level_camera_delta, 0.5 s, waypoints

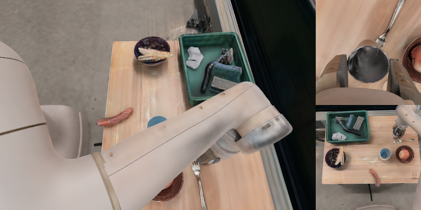R 166 630 153, 0 100 1, -84 0 -54, 78. Camera 754, 0 89 45, 100 0 0

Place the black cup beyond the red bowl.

R519522450500501501459
